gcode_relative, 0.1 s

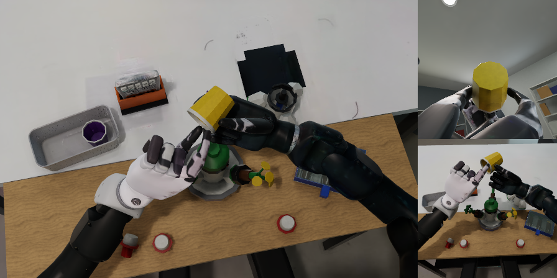R 459 17 355, -22 63 74, 77 58 -26, 47, tips 1 88 169, 0 151 180, -12 94 122, -29 102 125, -46 105 121. L 424 35 366, 70 -66 28, -57 -29 77, 24, tips -2 106 158, -3 156 162, 11 110 106, 31 106 108, 49 108 108. Camera 181 63 1005, 34 -5 -94, -15 -99 0

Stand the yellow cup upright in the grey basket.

T1 G91 G1 X0.0 Y0.0 Z0.0 A0.0 B0.0 C0.0 S0.5
T2 G91 G1 X2.2 Y-1.9 Z1.3 A0.0 B0.0 C0.0 S23.4
